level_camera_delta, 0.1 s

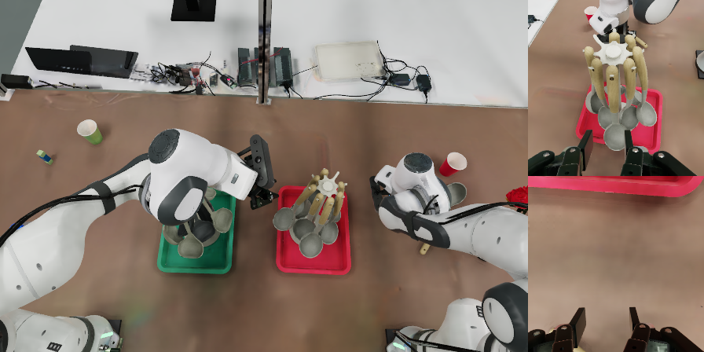R 470 1144 400, 16 99 -2, -5 3 100, 50. L 34 820 342, 58 81 10, 15 2 -99, 37. Camera 1267, 1 91 42, 100 -2 0

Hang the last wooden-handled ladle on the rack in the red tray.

R552533502503470500499 L500500500500500500501
